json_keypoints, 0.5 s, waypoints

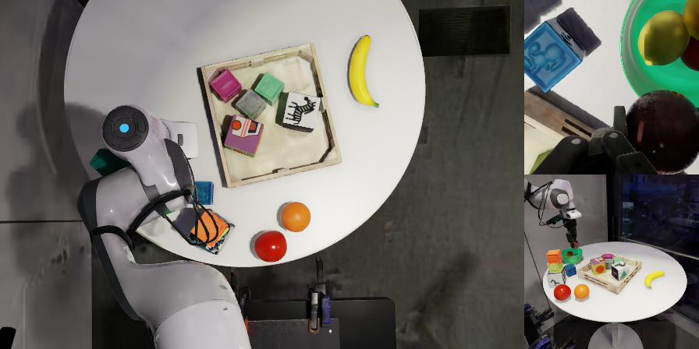R 560 230 160, 3 2 -100, 69 73 3, 50. Camera 422 27 1200, 8 0 -100, -2 -100 0
{"arm": {"points": [556.8, 227.4, 280.1, 536.3, 204.5, 159.0, 584.1, 255.1, 161.4]}}

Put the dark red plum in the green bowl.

{"arm": {"points": [591.6, 279.6, 217.0, 581.3, 268.0, 97.1, 601.3, 290.1, 96.9]}}
